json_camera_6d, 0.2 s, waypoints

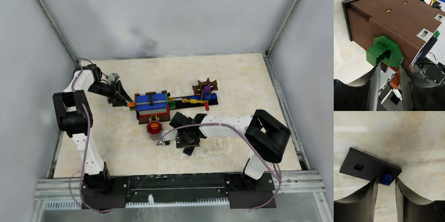R 112 143 997, -14 35 93, -10 -93 34, 27. L -177 -41 998, 82 25 52, 55 -62 -57, 28. Camera 963, -4 -51 -86
{"right": {"position": [0.112, 0.143, 0.997], "rotation": [-0.985, 0.043, -0.165, -0.098, -0.935, 0.342], "gripper": 0.027}, "left": {"position": [-0.177, -0.041, 0.998], "rotation": [-0.184, -0.749, 0.637, 0.548, -0.616, -0.566], "gripper": 0.028}}

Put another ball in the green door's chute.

{"right": {"position": [0.114, 0.145, 0.999], "rotation": [-0.986, 0.033, -0.163, -0.089, -0.933, 0.348], "gripper": 0.017}, "left": {"position": [-0.177, -0.041, 0.998], "rotation": [-0.182, -0.746, 0.640, 0.544, -0.619, -0.566], "gripper": 0.027}}
